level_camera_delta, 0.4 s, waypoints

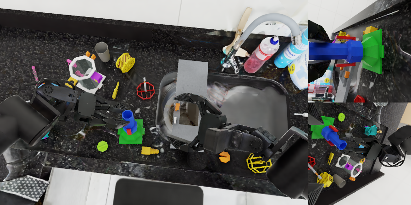R 38 637 164, -80 47 37, 17 -41 90, 103. L -94 738 186, 87 49 -11, 0 21 98, 34. Camera 884, 0 95 31, 100 0 0

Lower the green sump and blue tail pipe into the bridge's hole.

R500500500500500500500 L502490509471482500486
